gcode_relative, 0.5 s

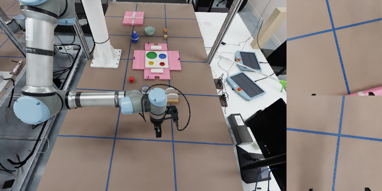R 465 -797 206, 6 -4 -100, 12 -99 5, 88. L 437 827 226, 5 -6 -100, -21 -98 5, 88. Camera 401 -1120 1004, -2 56 -83, 100 4 0

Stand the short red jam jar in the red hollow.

T1 G91 G1 X-30.3 Y58.6 Z-13.1 A0.4 B0.4 C-1.1 S57.6
